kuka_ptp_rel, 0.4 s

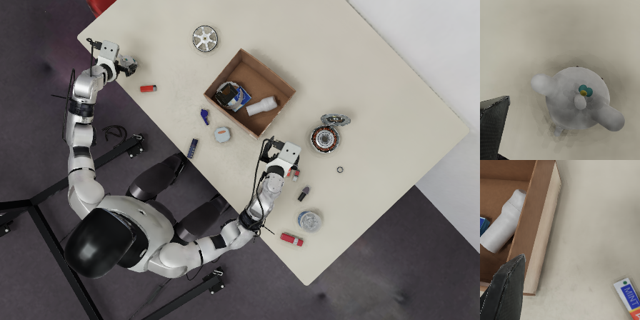R joints -57 -40 2 22 40 68 8, 449 -199 156, 80 23 -56, 20 -97 -10, 75. L joints -48 56 1 38 -34 71 -8, 364 379 77, 59 16 -79, 27 -96 1, 82. Camera 295 -150 1186, 4 3 -100, 60 -80 0

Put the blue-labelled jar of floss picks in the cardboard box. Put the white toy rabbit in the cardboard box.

R: PTP_REL {A1 8.19, A2 -8.00, A3 -3.18, A4 -4.95, A5 1.50, A6 -0.65, A7 5.34}
R: GRIP(78.2)
L: PTP_REL {A1 0.36, A2 -0.60, A3 0.31, A4 0.77, A5 0.15, A6 -1.18, A7 0.25}
L: GRIP(82.4)
